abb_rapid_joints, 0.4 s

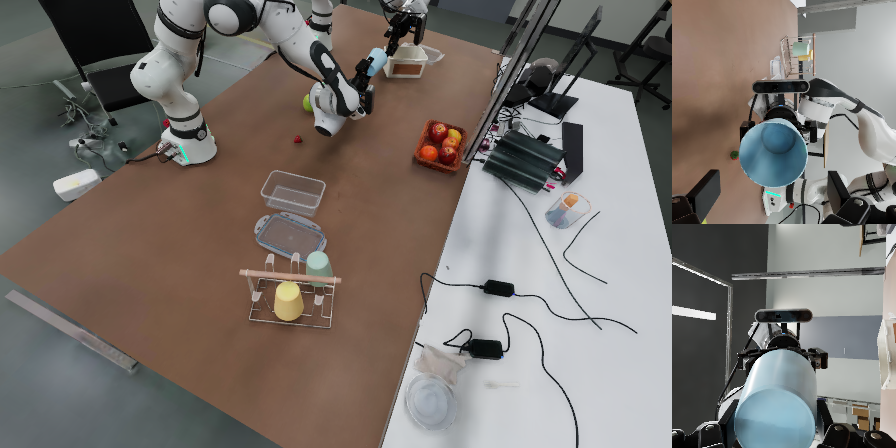R joints 11 34 18 -119 123 96 -72, 493 -22 274, 11 95 31, 3 31 -95, 64. L joints -13 14 -13 -115 -84 118 36, 509 81 311, -11 -94 -31, -3 -31 95, 88. Camera 844 -1189 863, -20 56 -81, 90 43 8
T_ROB_R: MoveAbsJ [11.1,33.9,18.0,-119.2,122.6,96.1,-71.6], vmax, fine, tool0;
T_ROB_R: g_MoveTo 63.7;
T_ROB_L: MoveAbsJ [-13.1,13.9,-13.0,-114.9,-84.0,118.0,35.8], vmax, fine, tool0;
T_ROB_L: g_MoveTo 88.3;

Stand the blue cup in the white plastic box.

T_ROB_R: g_MoveTo 24.3;
T_ROB_L: MoveAbsJ [-14.5,16.8,-13.8,-113.2,-86.0,119.2,37.3], vmax, fine, tool0;
T_ROB_L: g_MoveTo 88.4;
